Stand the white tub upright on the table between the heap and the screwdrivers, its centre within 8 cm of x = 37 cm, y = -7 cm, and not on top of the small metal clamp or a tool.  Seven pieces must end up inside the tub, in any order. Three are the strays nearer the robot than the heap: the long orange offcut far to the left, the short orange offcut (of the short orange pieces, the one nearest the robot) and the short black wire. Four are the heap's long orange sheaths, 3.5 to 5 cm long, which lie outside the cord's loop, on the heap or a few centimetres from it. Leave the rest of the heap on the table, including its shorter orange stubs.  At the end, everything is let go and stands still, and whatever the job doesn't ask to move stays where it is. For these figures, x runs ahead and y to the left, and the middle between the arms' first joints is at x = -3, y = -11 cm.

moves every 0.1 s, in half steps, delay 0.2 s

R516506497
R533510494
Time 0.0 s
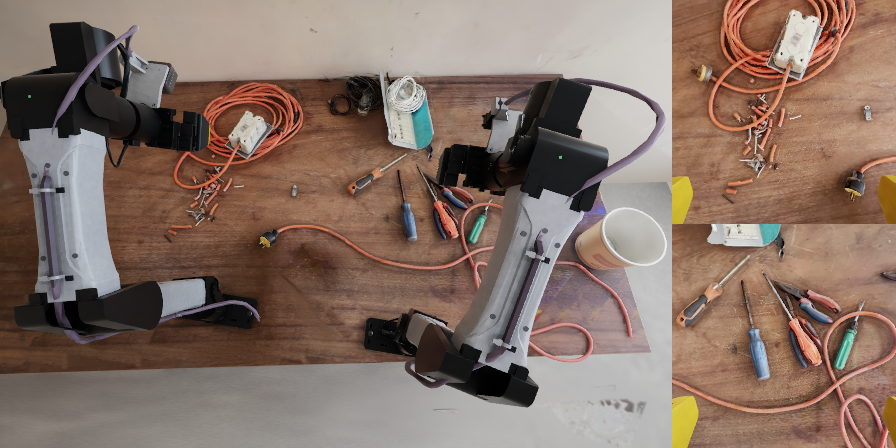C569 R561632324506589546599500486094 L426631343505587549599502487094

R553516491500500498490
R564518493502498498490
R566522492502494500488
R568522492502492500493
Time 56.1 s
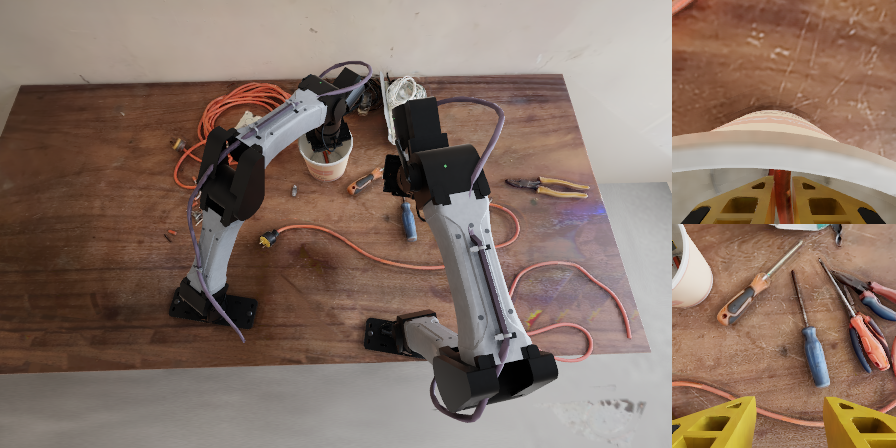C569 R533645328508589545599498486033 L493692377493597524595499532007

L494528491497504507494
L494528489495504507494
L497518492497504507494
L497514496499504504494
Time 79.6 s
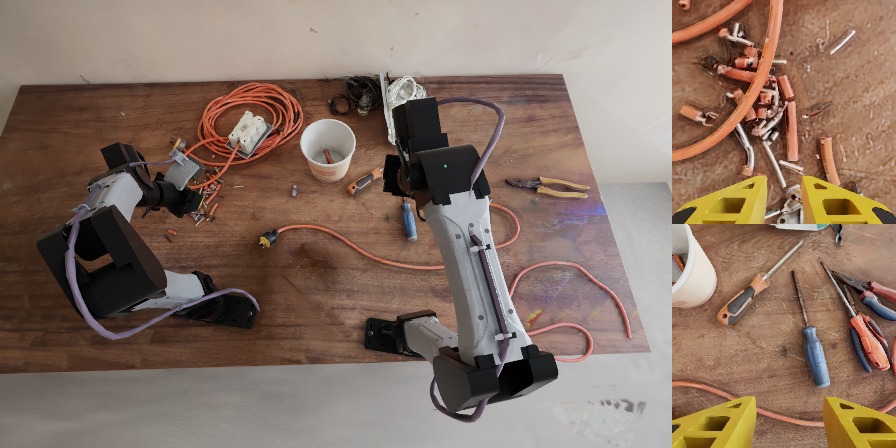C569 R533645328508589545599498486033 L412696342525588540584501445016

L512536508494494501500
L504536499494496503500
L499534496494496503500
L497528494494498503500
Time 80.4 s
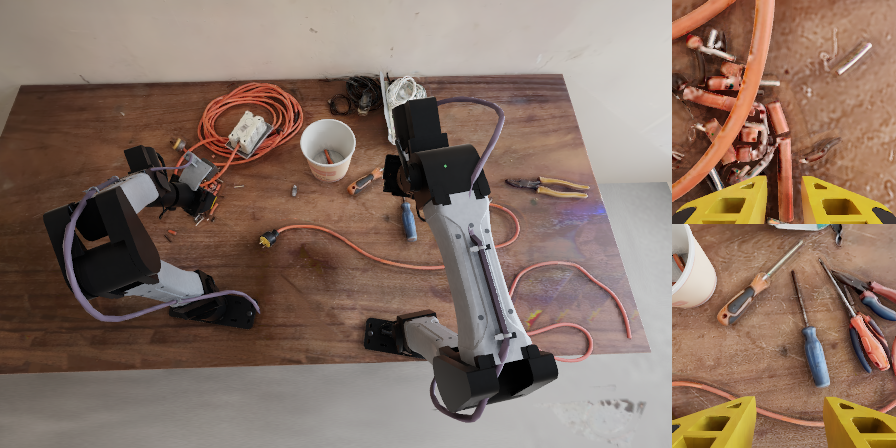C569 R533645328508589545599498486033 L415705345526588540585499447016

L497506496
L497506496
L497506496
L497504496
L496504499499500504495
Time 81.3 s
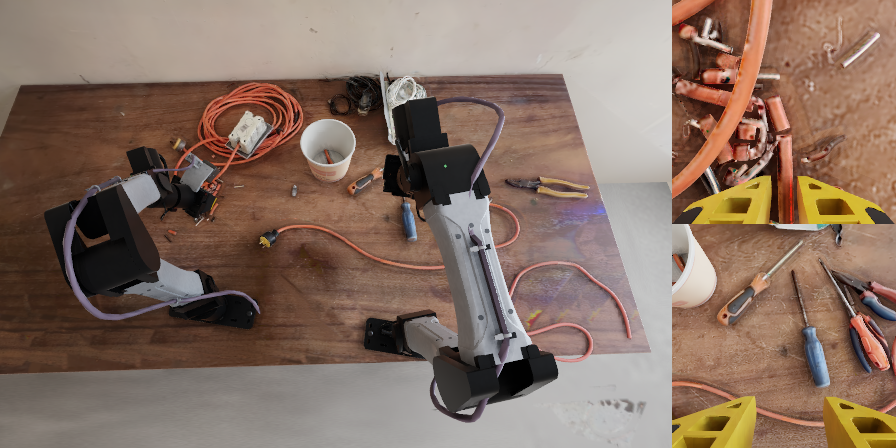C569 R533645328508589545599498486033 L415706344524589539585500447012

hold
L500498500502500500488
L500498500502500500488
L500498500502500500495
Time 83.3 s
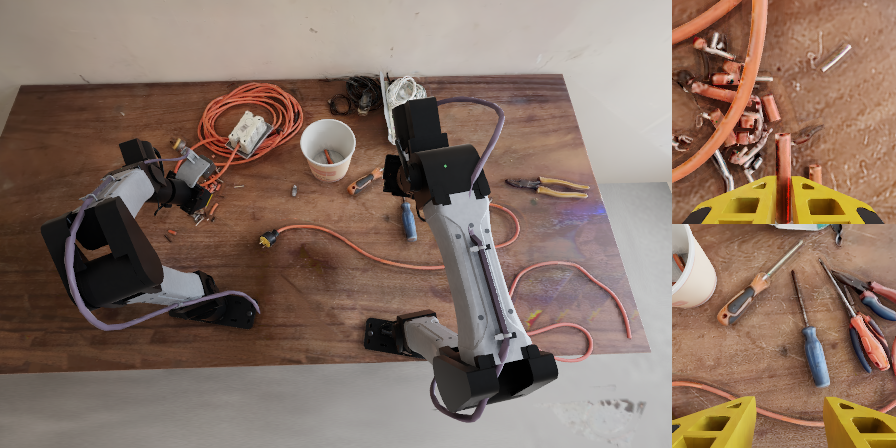C569 R533645328508589545599498486033 L415698344524589538585499447006

L501494504
L501496504
hold
hold
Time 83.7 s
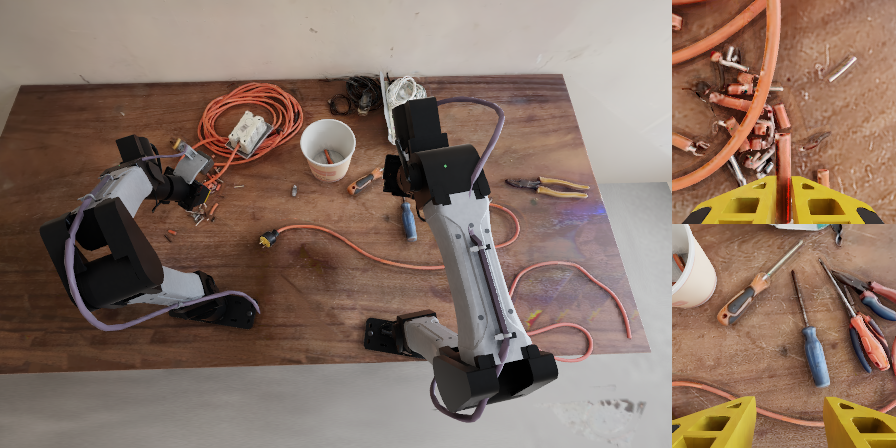C569 R533645328508589545599498486033 L415697345524589539585500447006

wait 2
L519476507
L537454512498498502495
L552432521
L553426525497494507495
L551436523493490507495
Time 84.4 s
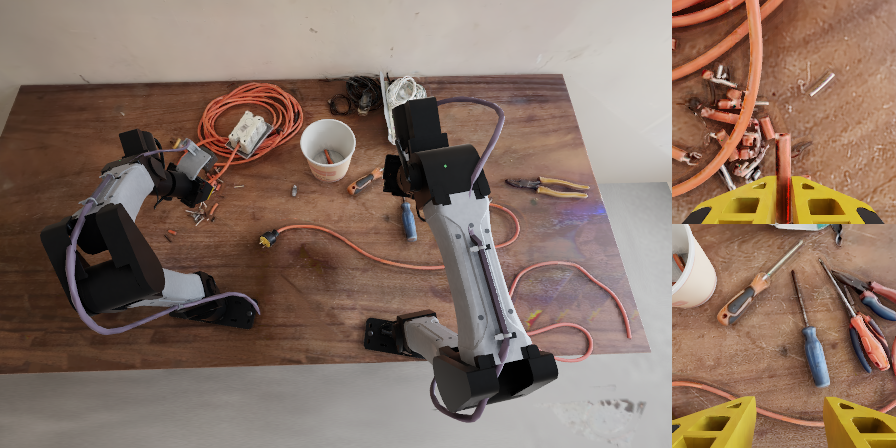C569 R533645328508589545599498486033 L421690346526589538583499445006

L549446524491488508495
L549456524492488510495
L551464523494488509495
L555474525492488510495
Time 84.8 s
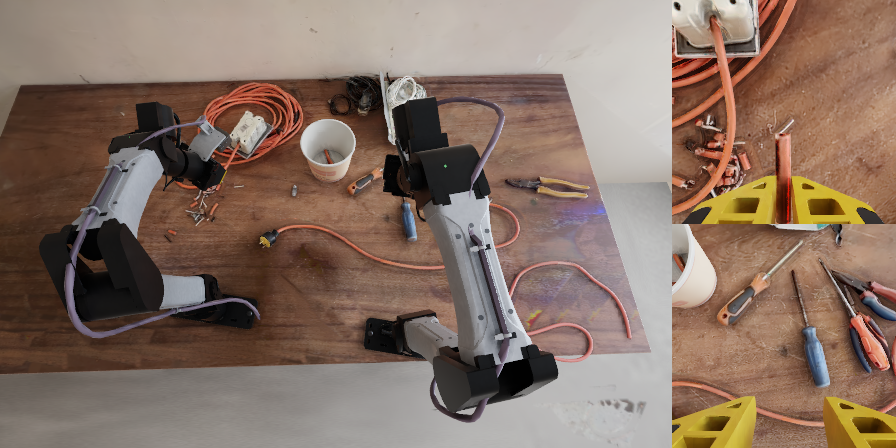C569 R533645328508589545599498486033 L432678350525590536583499445006

L557486526489486508495
L560498530490486510495
L560504530490486510495
L560508528488486510495
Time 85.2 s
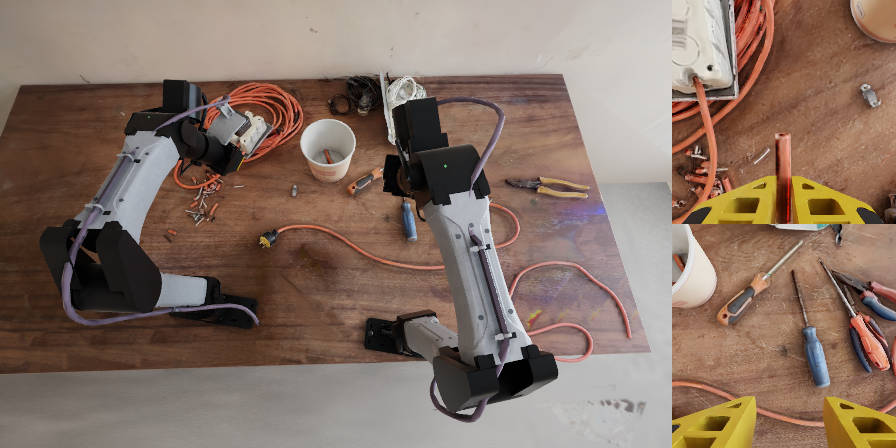C569 R533645328508589545599498486033 L444671355523591535583500445006

L560508530490486510495
L562508532490486512495
L562508532492486512495
L563510534492488512495
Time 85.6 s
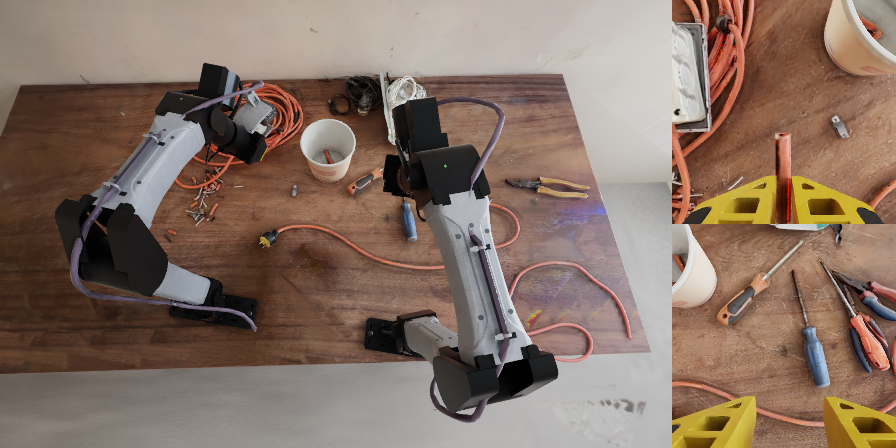C569 R533645328508589545599498486033 L457669359521592532584499446006

L563510534492488512495
L565510535494488511495
L565512535494488511495
L565514535494488513495
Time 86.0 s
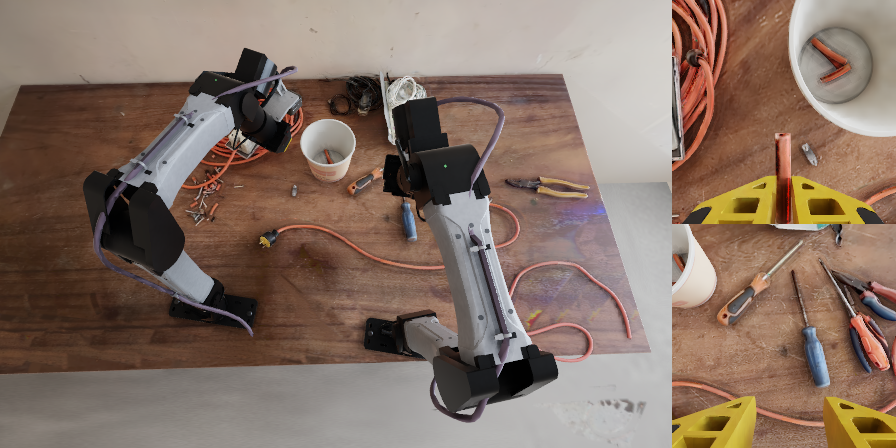C569 R533645328508589545599498486033 L471667363520594529585498448006

L567516537494490513495
L567518537494490513495
L569520536496490511495
L567532537496490511495
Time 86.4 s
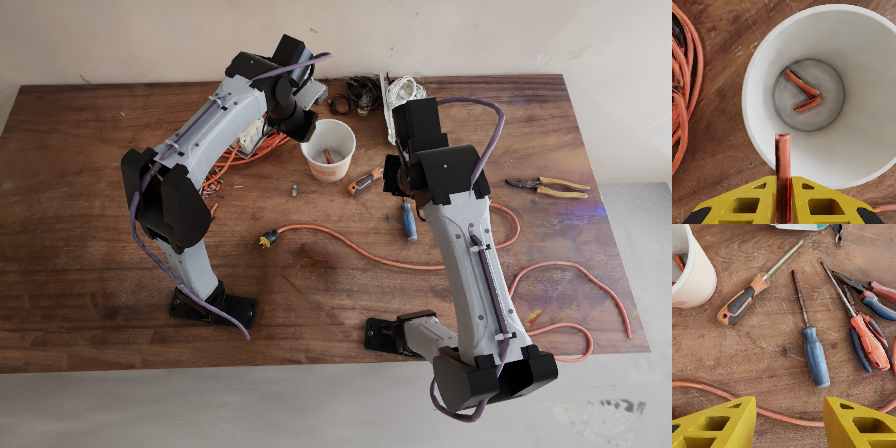C569 R533645328508589545599498486033 L484666368517595525586498449006

L565544535496492513495
L548572528494492513495
L532592523494492513495
L511604516496492513495
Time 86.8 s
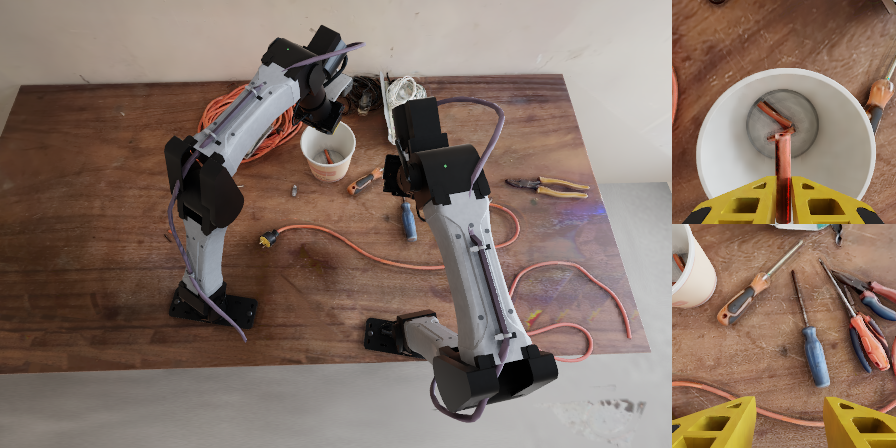C569 R533645328508589545599498486033 L496668372516596523587498450006

L500604510498494513495
L487594498497496515495
L484588493495496515495
L487576494496498513495
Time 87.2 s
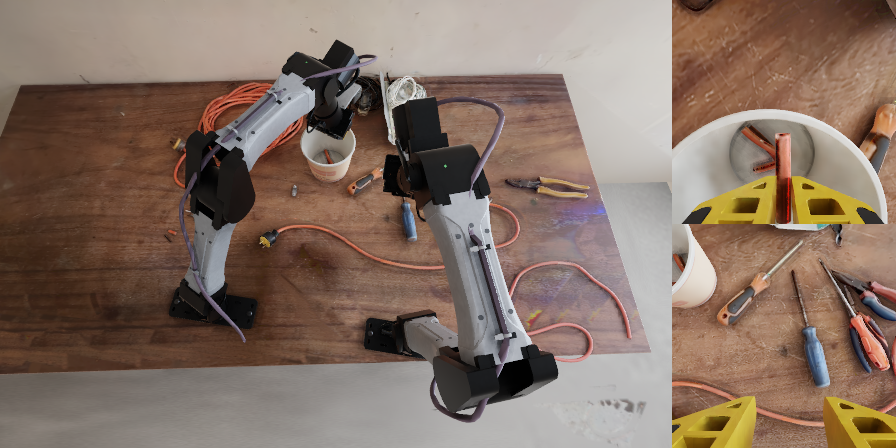C569 R533645328508589545599498486033 L499679375515596524588498452006

L487572494496498513495
L487562494496498513495
L487560494496498513495
L487560494498498513495
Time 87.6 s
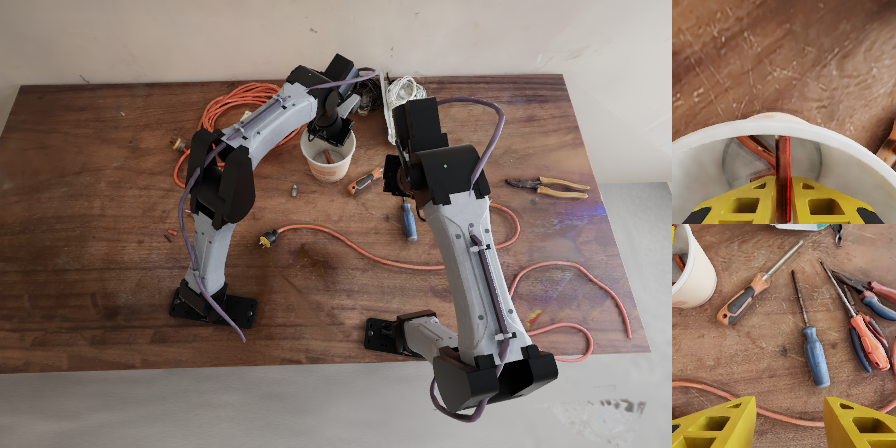C569 R533645328508589545599498486033 L499685375515596523588498453006

L486562492496498513495
L486560490496498513495
L486554492496498513495
L486556492496498513495
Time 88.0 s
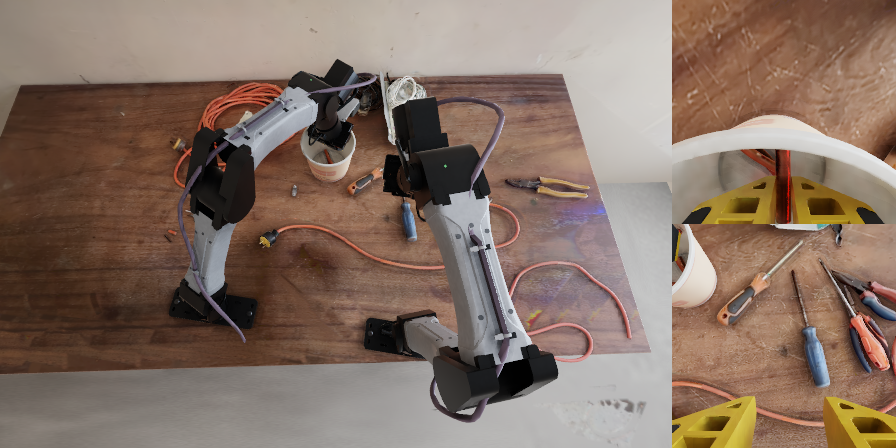C569 R533645328508589545599498486033 L499688375515596524588498453006

L486556492496498513495
L486554492496498513495
L486550490496498513495
L486548492496498513495
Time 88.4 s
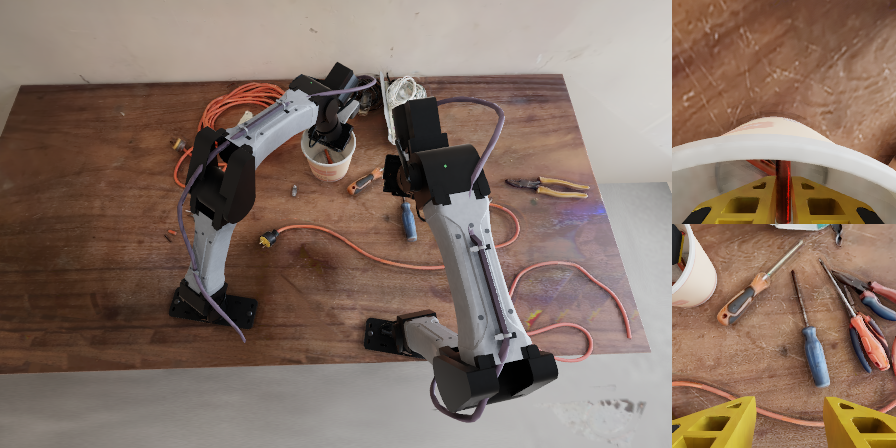C569 R533645328508589545599498486033 L499690375515596524588498453006

L486546490496500513495
L486544492496500513495
L486544492496500513495
L489538494496498511495
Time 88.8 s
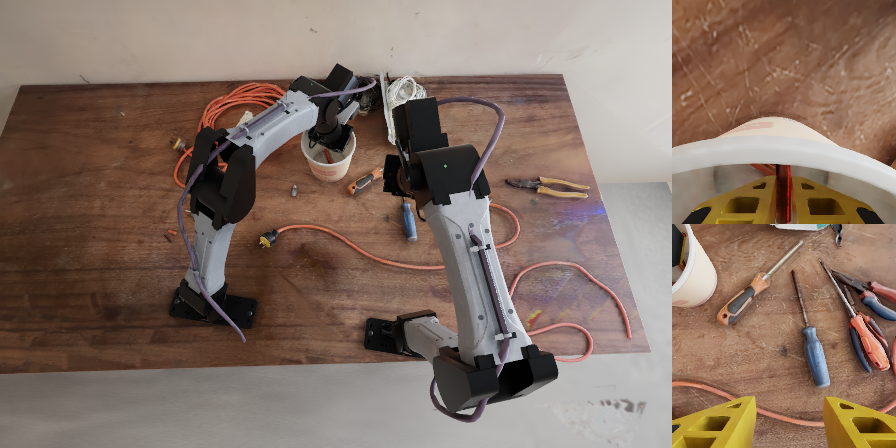C569 R533645328508589545599498486033 L499691375515596524588498453006

L491528495497500509495
L494514499
hold
hold
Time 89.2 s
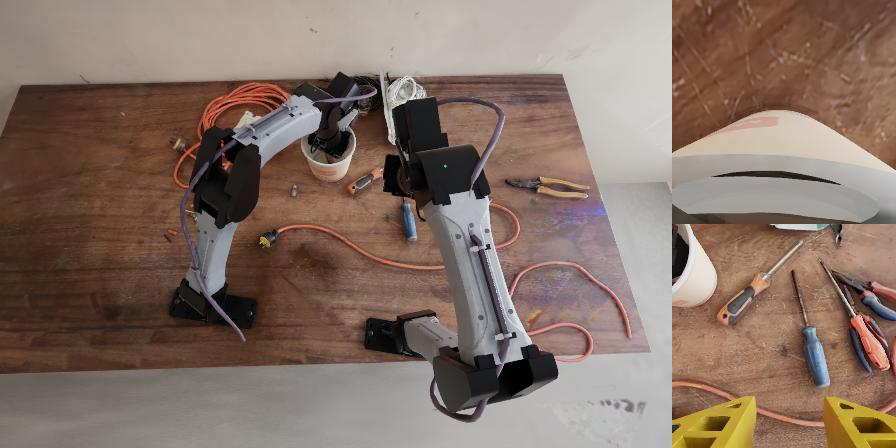C569 R533645328508589545599498486033 L498696374510597522588502453006

hold
hold
L502500500500500500514
L502500500500500500513
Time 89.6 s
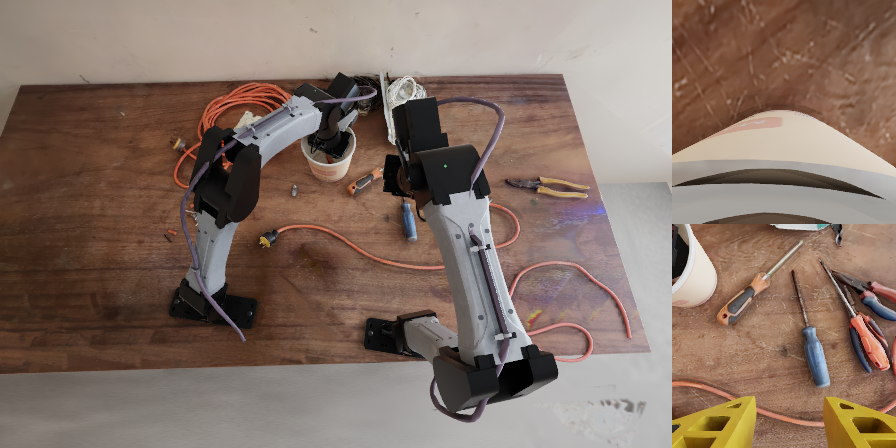C569 R533645328508589545599498486033 L497696374509597523588502453006

L502500500500500500509
hold
hold
hold
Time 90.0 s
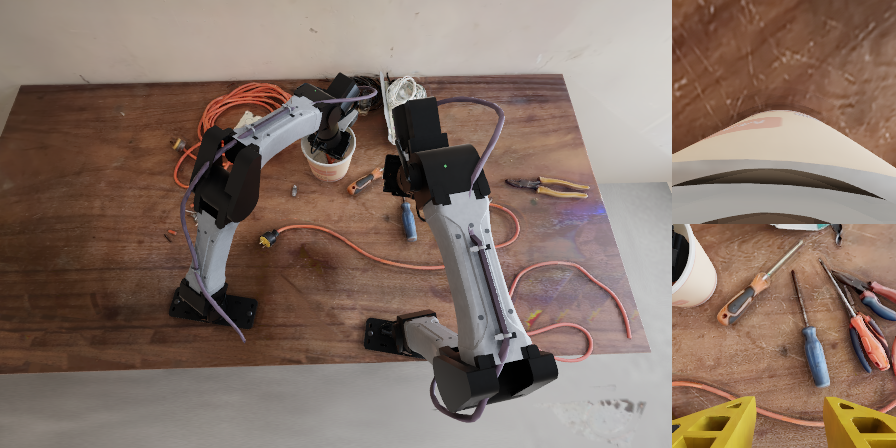C569 R533645328508589545599498486033 L498696374509597523588502453018

L503474504504500497500
L503450506509500492500
L503412506509500492500
L503372506509500492500
L497338509514500489500
L492328510520500486500
L464362494518500487500
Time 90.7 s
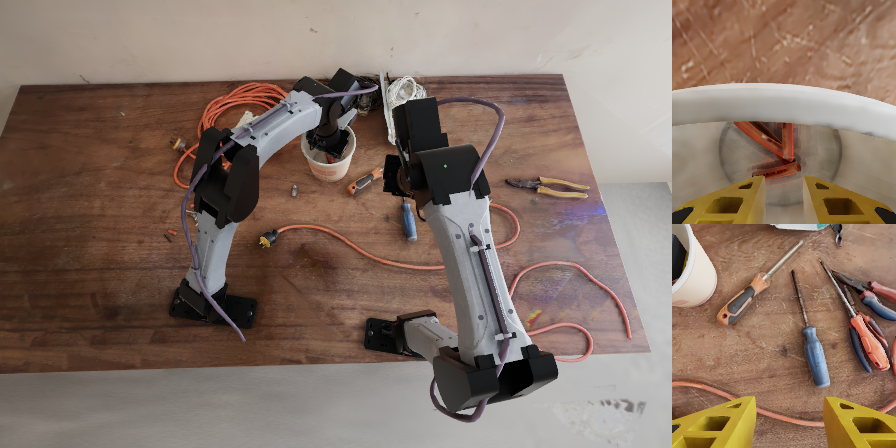C569 R533645328508589545599498486033 L497687372508598520588503453018

L447392487518500489500
L426430474513500492500
L414460473509500492500
L413476469507500495500
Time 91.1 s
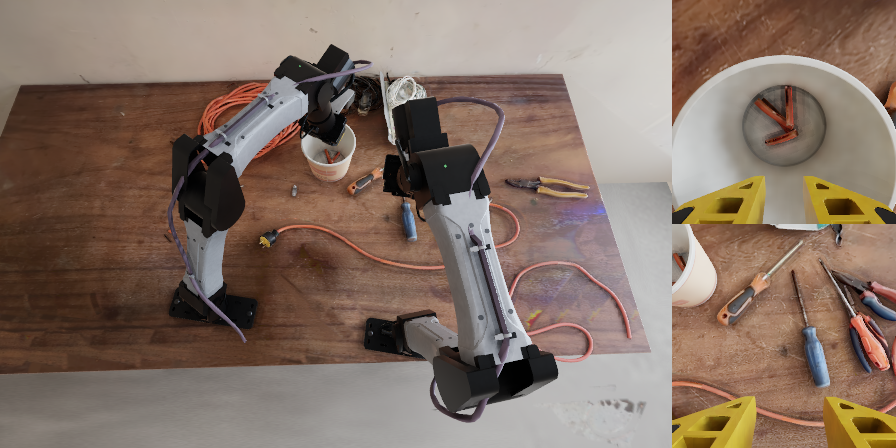C569 R533645328508589545599498486033 L492673369511596526588502453018

L417480466507502493500
L420480463509502492500
L422482463508504490500
L424488463509504492500
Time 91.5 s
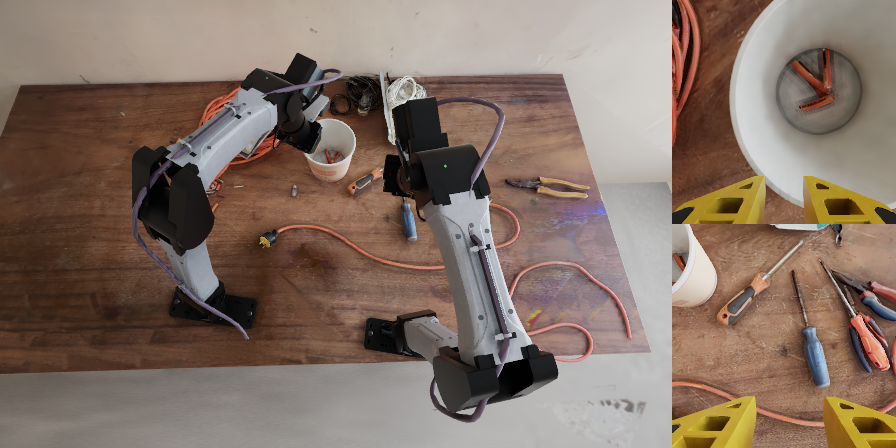C569 R533645328508589545599498486033 L478674364511595528589503455018

L427492464509504492500
L426496462509504492500
L426496462508504490500
L428498462508506490500
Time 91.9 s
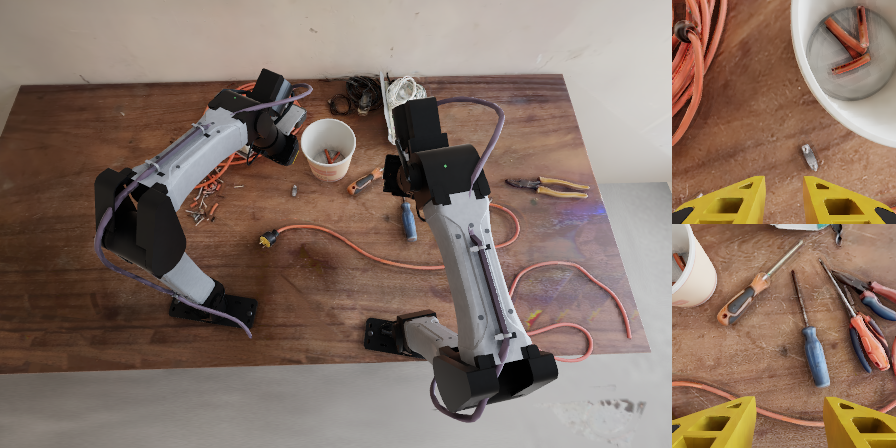C569 R533645328508589545599498486033 L465677358512594531590504456018

L430498462508506490500
L432500461509506492500
L433500463509506492500
L435502463509508492500
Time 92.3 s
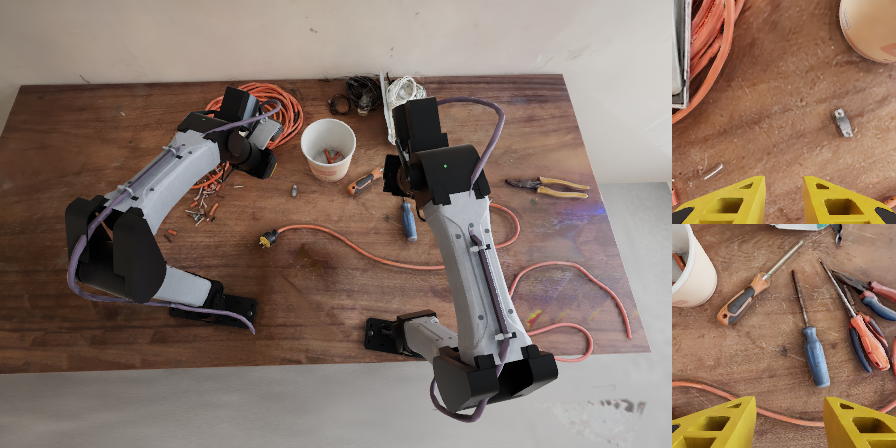C569 R533645328508589545599498486033 L453680352513594533590503457018

L435502463509508492500
L436504462511508492500
L439504464511510492500
L441504464511510492500
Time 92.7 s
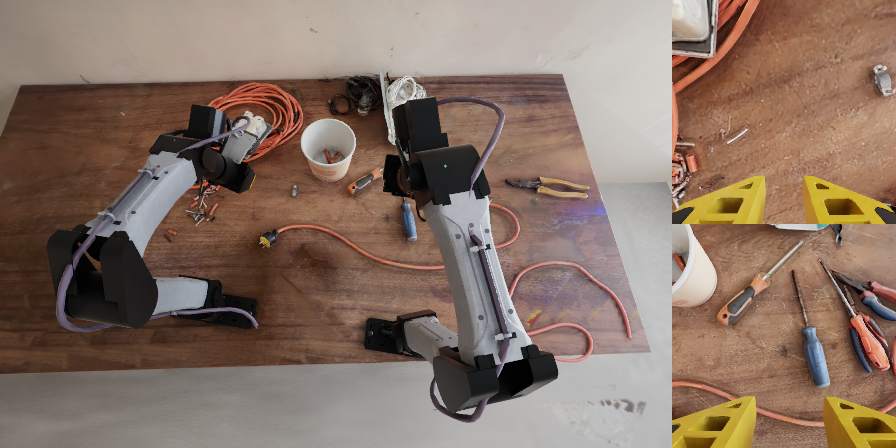C569 R533645328508589545599498486033 L440684345513593534591502458018

L441506466511510492500
L441506466513512492500
L443506467513512494500
L466498480513514494500
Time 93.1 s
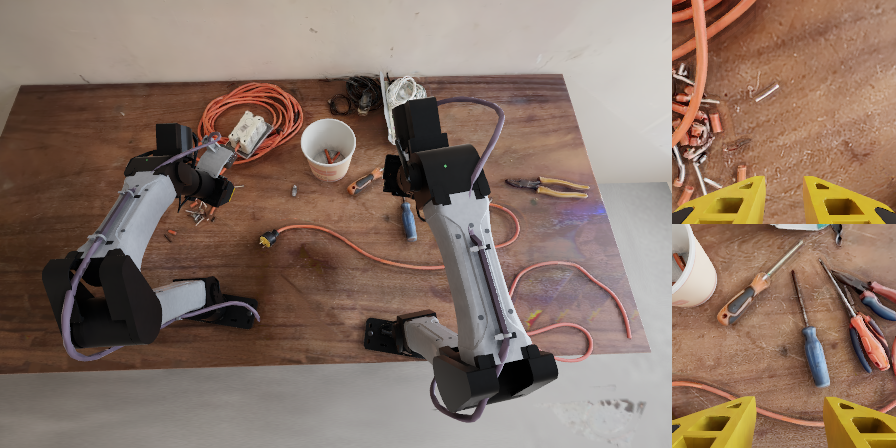C569 R533645328508589545599498486033 L428687339515593535591501459018

L473498484513514494500
L473500484513512494500
L471502483513508494500
L484496491513508496500
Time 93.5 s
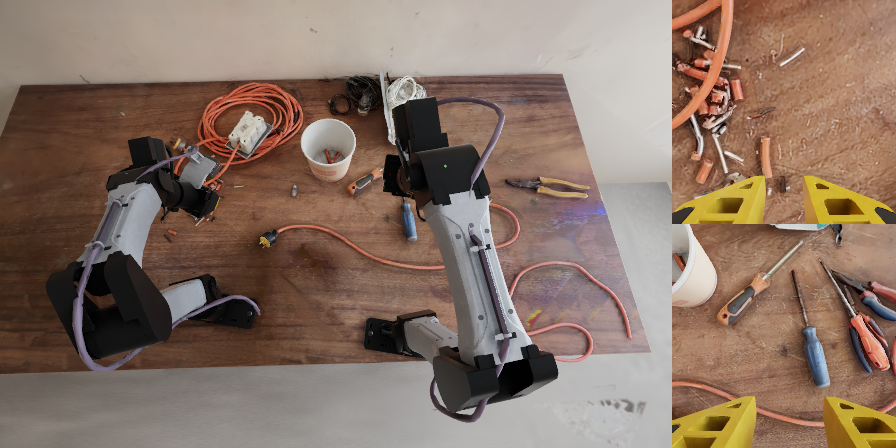C569 R533645328508589545599498486033 L420690335517592536590500457018

L491498497513508496500
L494502501511508496500
L494506501509506494500
L496508501507504495500
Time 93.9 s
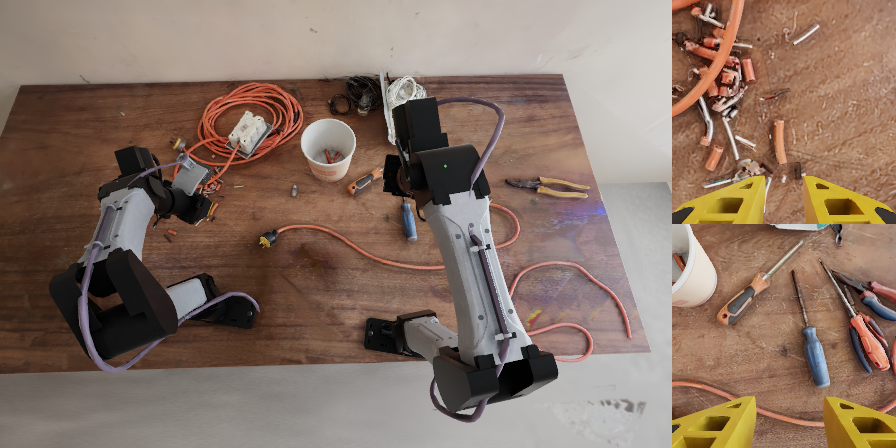C569 R533645328508589545599498486033 L417692334517591538590501456018

L498506498507504495500
L502506500507502495500
L503508504507502495500
L505510505505502493500
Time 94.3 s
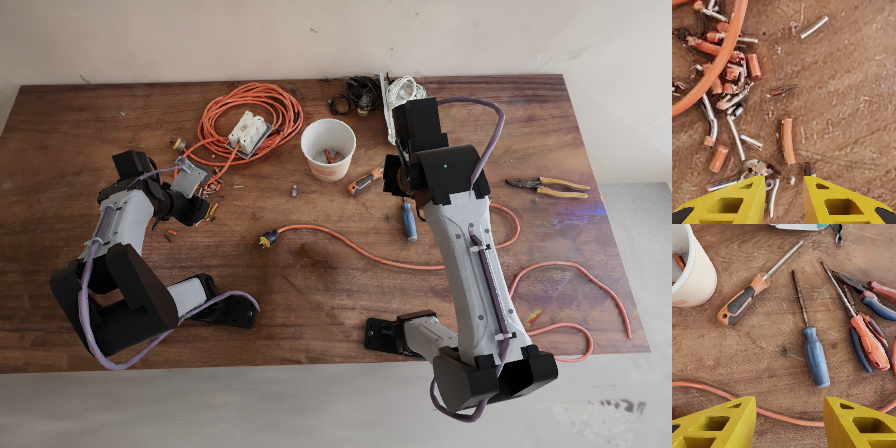C569 R533645328508589545599498486033 L415694334517590539589502455018

L507504503505502493500
L506498501505502493500
L506494501505502493500
L506494501505502493500
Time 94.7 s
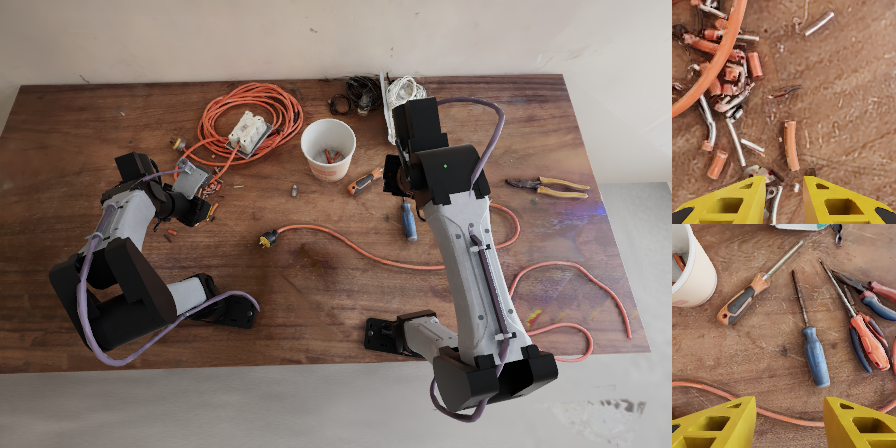C569 R533645328508589545599498486033 L415696334518590539589502455018

L506494501505502495500
L504492501505502495500
L504492501505500495500
L502492502
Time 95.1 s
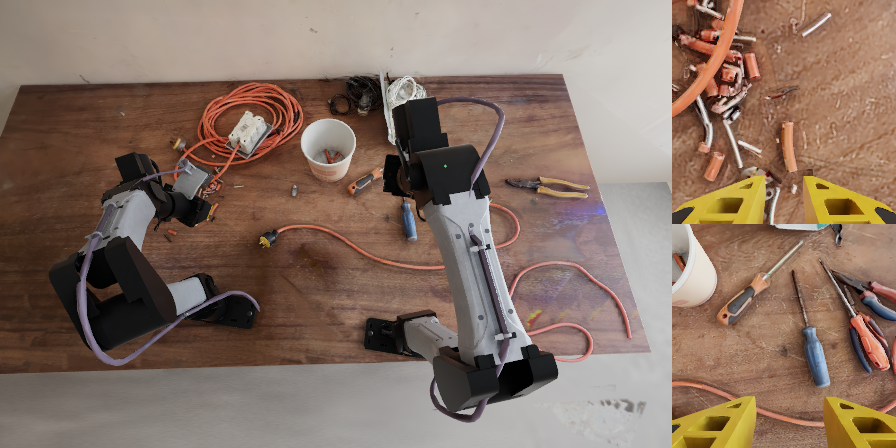C569 R533645328508589545599498486033 L416696334519590539589501454018

L502494502
L500496500
hold
hold
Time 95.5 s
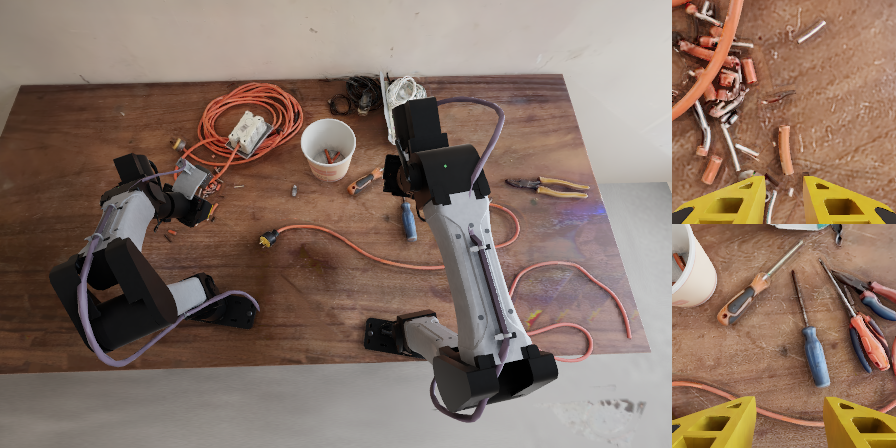C569 R533645328508589545599498486033 L416695334521589541589500454018

hold
hold
L504508513500498502500
L513516526500494502500
L517528529498492500500
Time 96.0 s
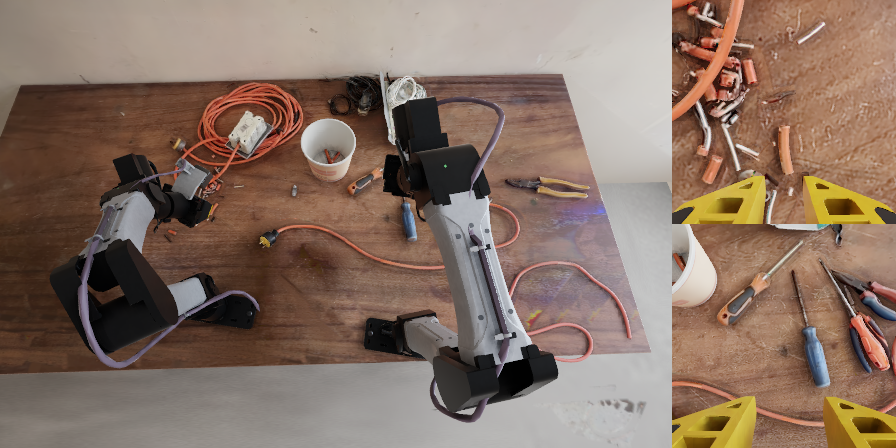C569 R533645328508589545599498486033 L416695335520588542589501454018

L522542522492490499500
L514548510488492500500
L508548501488492500500
L503544495490494500500
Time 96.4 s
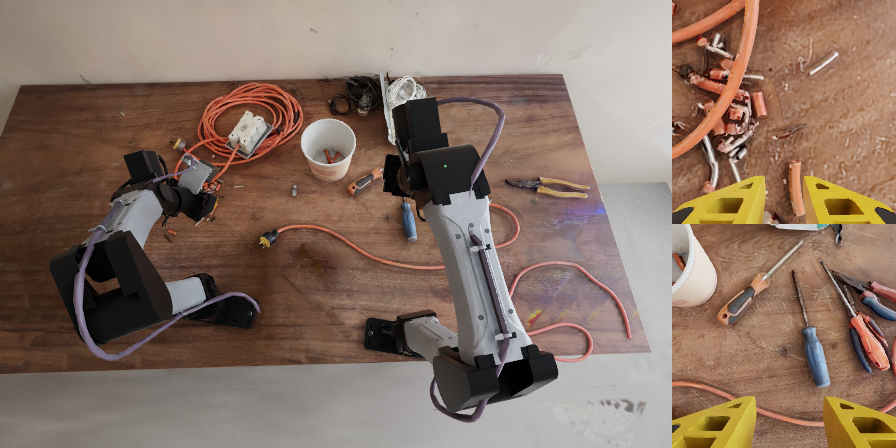C569 R533645328508589545599498486033 L418699341519587545589503455018

L505538495492496501500
L505530495492496501500
L503524495492498501500
L503518495492498501500
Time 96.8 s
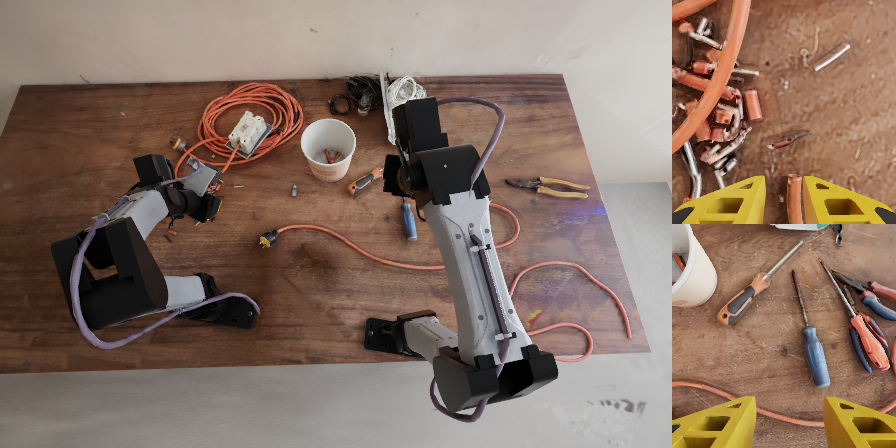C569 R533645328508589545599498486033 L419704341519587545590503457018

L503514495494498501500
L504512497494498501500
L502512498494498501500
L502510498494498501500
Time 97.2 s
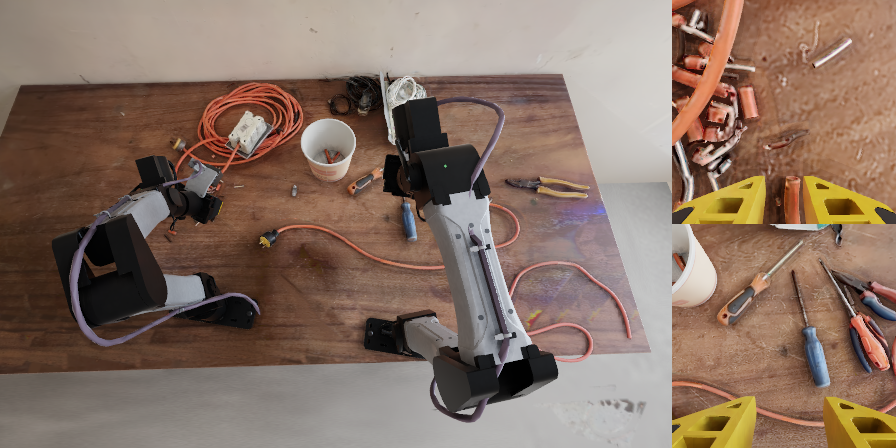C569 R533645328508589545599498486033 L419705340519588544590502457018

L502508500496498503493
L500504500498498502493
hold
hold
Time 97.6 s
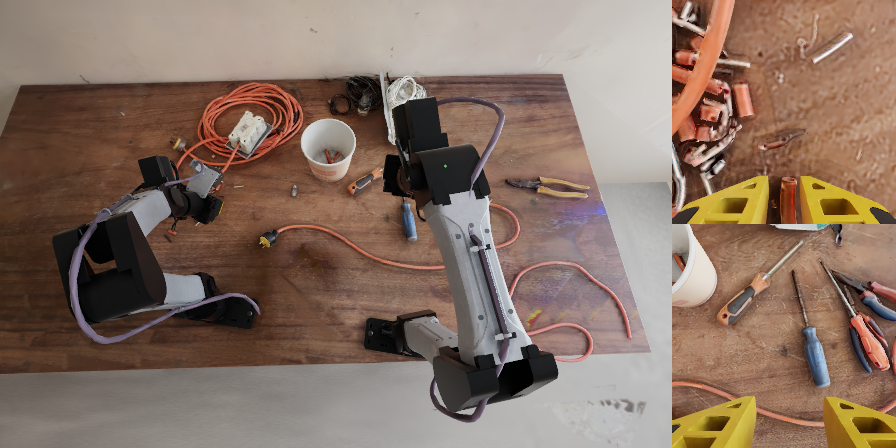C569 R533645328508589545599498486033 L419706340518589543591502458011

hold
hold
L502502500500502500488
L502500500500502500488
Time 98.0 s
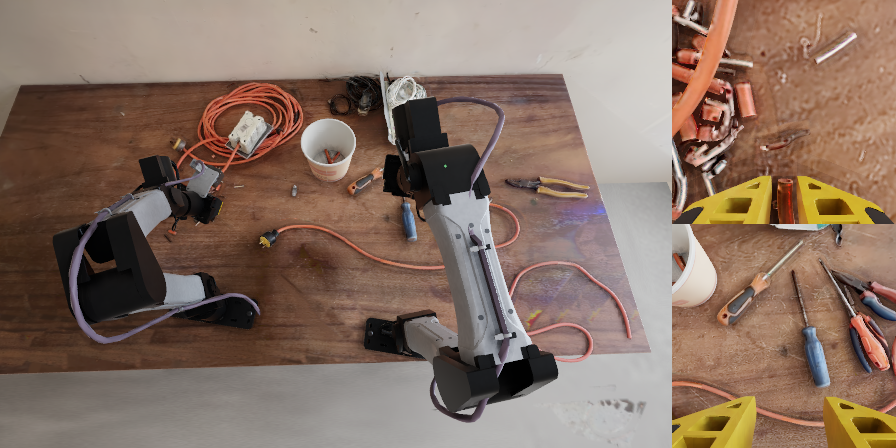C569 R533645328508589545599498486033 L419706340517589542591502458011

L502500500500502500494
L502500500500502500494
L502500500500500500494
L500494502
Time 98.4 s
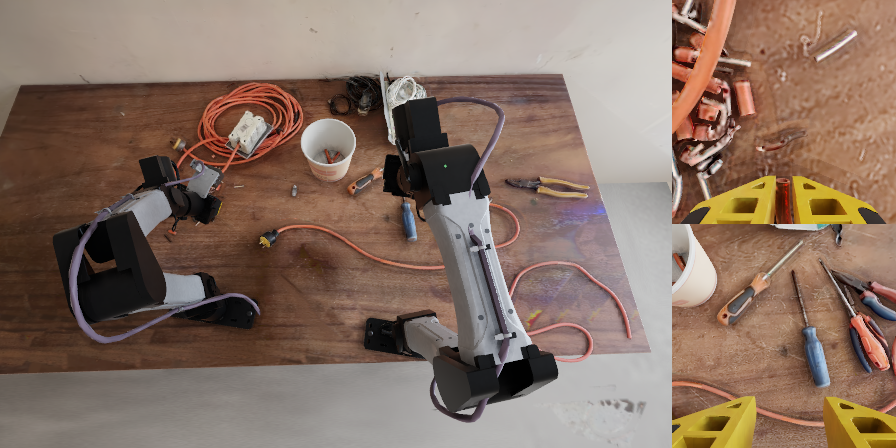C569 R533645328508589545599498486033 L419706340517589542591502458007

L499490504504500501494
L497480509509500503494
L496470511513500504494
L497448509506500501494
L500432502495500497494
L496438513
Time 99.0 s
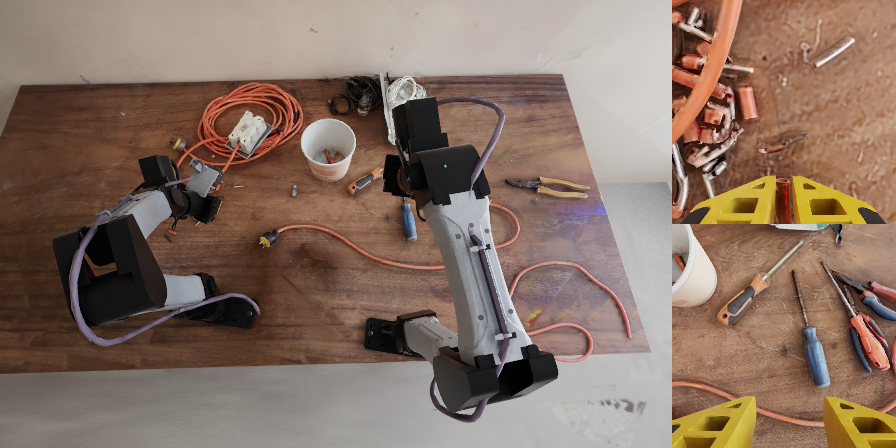C569 R533645328508589545599498486033 L419704339517589542591502458007

L489446532513500504494
L492464526513500504494
L495474517509500503494
L495474517509500503494
